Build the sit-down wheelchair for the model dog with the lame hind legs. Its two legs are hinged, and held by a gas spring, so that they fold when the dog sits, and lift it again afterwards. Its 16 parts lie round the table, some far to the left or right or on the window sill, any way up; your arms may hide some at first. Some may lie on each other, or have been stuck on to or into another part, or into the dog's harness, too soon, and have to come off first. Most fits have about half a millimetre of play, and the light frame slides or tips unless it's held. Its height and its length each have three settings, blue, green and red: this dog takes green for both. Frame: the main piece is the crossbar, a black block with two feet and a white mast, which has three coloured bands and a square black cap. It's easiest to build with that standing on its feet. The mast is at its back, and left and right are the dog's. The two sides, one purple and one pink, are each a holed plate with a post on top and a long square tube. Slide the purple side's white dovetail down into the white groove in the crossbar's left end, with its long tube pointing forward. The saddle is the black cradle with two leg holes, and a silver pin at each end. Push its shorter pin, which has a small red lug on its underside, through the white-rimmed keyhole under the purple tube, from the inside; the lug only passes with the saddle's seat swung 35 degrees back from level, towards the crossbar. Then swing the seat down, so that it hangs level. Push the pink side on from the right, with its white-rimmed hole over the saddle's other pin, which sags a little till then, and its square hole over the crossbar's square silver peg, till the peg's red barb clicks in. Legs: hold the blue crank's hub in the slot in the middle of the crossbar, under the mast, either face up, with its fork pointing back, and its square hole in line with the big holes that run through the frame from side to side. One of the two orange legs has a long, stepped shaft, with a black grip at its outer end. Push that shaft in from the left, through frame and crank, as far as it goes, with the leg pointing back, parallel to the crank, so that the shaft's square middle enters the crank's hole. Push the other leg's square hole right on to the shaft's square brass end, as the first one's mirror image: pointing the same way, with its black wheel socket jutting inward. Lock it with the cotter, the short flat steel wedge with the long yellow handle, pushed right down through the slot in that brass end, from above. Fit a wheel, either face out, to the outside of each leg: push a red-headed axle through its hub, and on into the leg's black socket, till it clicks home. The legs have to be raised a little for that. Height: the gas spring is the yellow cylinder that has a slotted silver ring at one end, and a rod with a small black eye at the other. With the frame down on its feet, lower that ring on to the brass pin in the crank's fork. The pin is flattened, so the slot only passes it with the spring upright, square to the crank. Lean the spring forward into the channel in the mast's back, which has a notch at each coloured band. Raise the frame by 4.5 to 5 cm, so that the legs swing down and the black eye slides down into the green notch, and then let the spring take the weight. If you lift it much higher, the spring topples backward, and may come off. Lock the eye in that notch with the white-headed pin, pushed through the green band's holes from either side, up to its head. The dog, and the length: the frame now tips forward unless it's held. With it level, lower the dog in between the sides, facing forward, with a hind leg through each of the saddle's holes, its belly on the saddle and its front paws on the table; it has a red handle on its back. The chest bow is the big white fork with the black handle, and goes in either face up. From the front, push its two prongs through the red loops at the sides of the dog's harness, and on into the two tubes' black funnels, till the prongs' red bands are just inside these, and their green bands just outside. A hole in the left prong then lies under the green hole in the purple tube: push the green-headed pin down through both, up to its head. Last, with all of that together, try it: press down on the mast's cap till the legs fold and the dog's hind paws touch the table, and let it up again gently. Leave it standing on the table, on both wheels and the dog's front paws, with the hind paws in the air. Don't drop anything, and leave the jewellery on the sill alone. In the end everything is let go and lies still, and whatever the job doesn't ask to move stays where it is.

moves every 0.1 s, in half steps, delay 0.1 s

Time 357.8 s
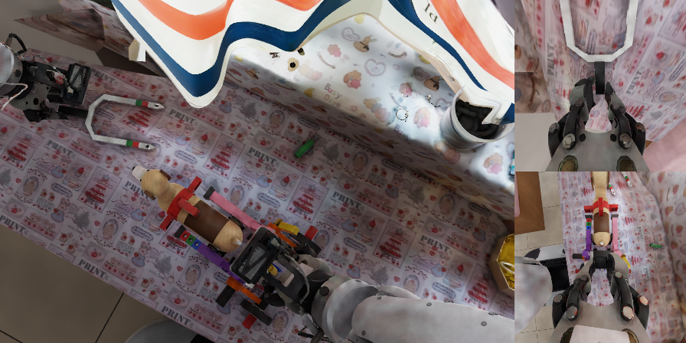C576 R502710266442569542559501580021e586604222 L411755337534594495482501402016e411636291

L502500499500500500485
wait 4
L501480497
L501458497
L506448493500512500490
L514448486500522500490
L519448479500528500490
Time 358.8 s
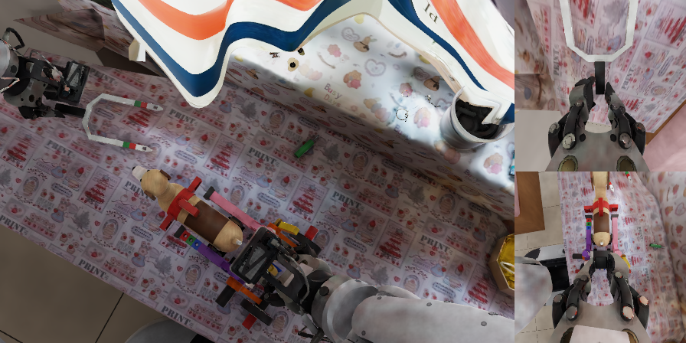C576 R502710266442569542559501580021e586605222 L412748336532594493476501403016e410628292

L521448476500532500490
R502500499501500502490 L522452474501532502490
L526454474501532502490
R502500499502500504490 L527464471500530500490
R501500497 L529472471500528500490
